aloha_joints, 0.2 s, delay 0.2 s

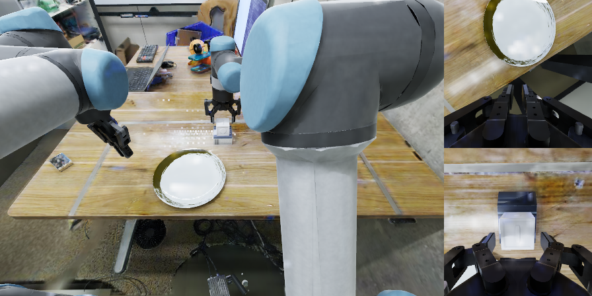R joints -169 -55 82 -116 -90 11, 648 20 102, -1 0 -100, 1 -100 0, 68. L joints -188 -106 120 -102 -104 22, 359 276 245, -7 -23 -97, -49 -84 23, 15. Camera -4 30 628, 69 -1 -72, -1 -100 -1
[-3.282, -1.854, 2.101, -1.779, -1.810, 0.389, 0.17, -2.941, -0.965, 1.436, -2.033, -1.571, 0.197, 0.80]

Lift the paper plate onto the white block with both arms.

[-2.985, -1.521, 2.118, -1.976, -2.181, 0.427, 0.16, -3.096, -1.178, 1.801, -2.207, -1.235, 0.050, 0.80]
